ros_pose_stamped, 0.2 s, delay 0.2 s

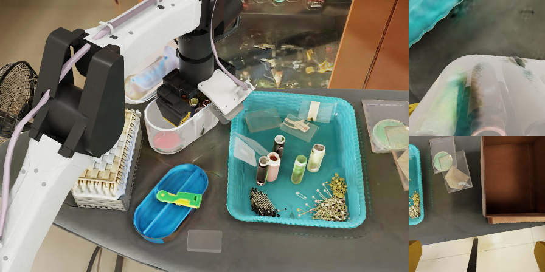R 275 -352 304, 47 1 -88, -1 -100 -1, 94. L 462 123 29, 1 -1 -100, -85 53 -1, 84. Camera -124 -1 709, 60 12 -79, 18 -98 0
right_pose: {position: {x: 0.2745, y: -0.3517, z: 0.3044}, orientation: {x: -0.970, y: 0.005, z: -0.245, w: 0.004}}
right_gripper: {position: 0.0938}
left_pose: {position: {x: 0.4621, y: 0.1226, z: 0.0293}, orientation: {x: -0.483, y: 0.875, z: -0.006, w: 0.000}}
left_gripper: {position: 0.0844}

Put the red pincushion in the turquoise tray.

right_pose: {position: {x: 0.2747, y: -0.3518, z: 0.3046}, orientation: {x: -0.969, y: 0.006, z: -0.245, w: 0.004}}
right_gripper: {position: 0.0940}
left_pose: {position: {x: 0.4602, y: 0.1238, z: 0.0162}, orientation: {x: -0.480, y: 0.877, z: 0.005, w: -0.007}}
left_gripper: {position: 0.0848}
